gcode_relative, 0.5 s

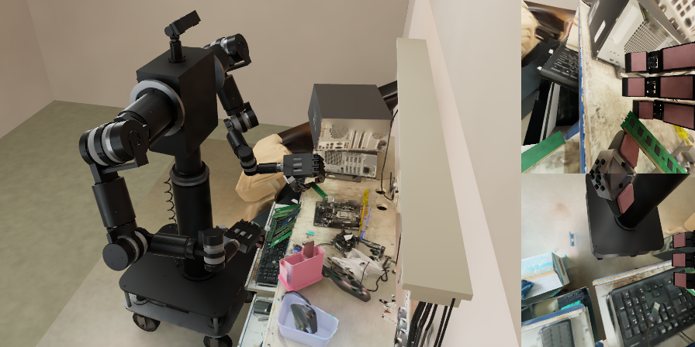R 296 -240 22, -77 51 -38, 63 52 -58, 100, tips -32 88 164, 24 193 213, 20 219 189, 21 238 158. L 501 279 55, 71 -30 -64, -54 -82 -20, 26, tips -21 -99 156, -28 -135 152, -41 -142 118, -40 -160 92. Camera 864 -1477 1323, -28 78 -56, 94 34 0

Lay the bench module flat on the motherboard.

T1 G91 G1 X0.0 Y0.0 Z0.0 A0.0 B0.0 C0.0 S99.6
T2 G91 G1 X102.6 Y-66.7 Z2.1 A-1.6 B2.6 C-19.6 S25.2
